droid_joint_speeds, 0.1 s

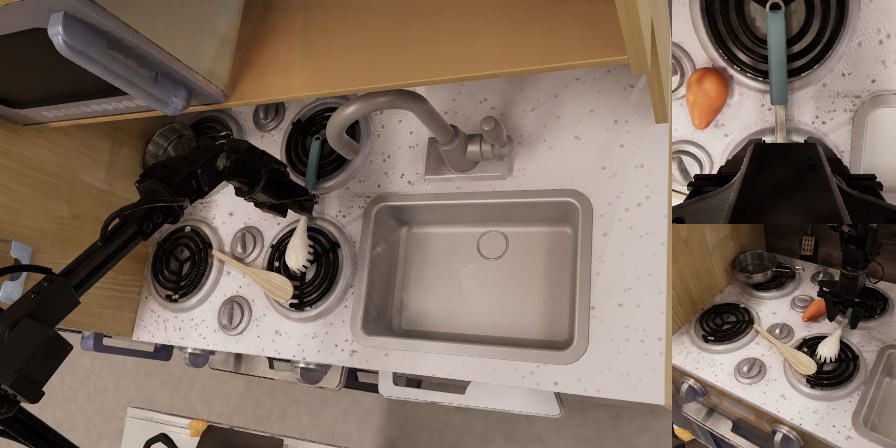R joints -10 25 11 3 53 -9, 346 -62 123, 0 0 -100, -6 -100 0, 31. Camera 139 -503 767, 24 49 -84, 11 -87 -48

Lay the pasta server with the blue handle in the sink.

[0.03, 0.19, 0.06, 0.03, -0.26, 0.01, 0.46]
